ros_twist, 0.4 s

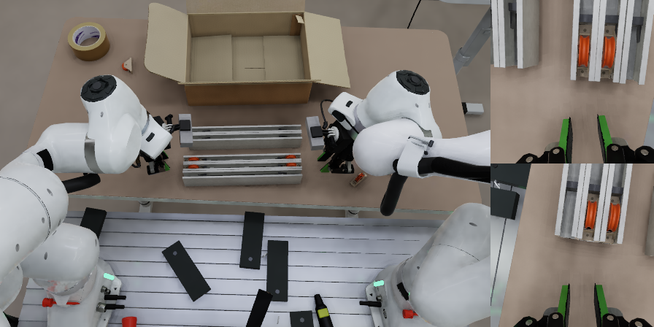R 282 -197 48, -6 33 -94, 98 19 0, 28. L 270 215 50, 4 -17 -98, -98 -21 0, 30. Camera -196 -9 1026, 43 1 -90, 4 -100 0

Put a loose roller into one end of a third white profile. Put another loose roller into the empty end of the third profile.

right_twist: {linear: {x: -0.004, y: -0.116, z: 0.012}, angular: {x: -0.10, y: -0.03, z: 0.43}}
right_gripper: {position: 0.032}
left_twist: {linear: {x: 0.049, y: 0.091, z: 0.007}, angular: {x: 0.07, y: 0.03, z: 0.47}}
left_gripper: {position: 0.032}
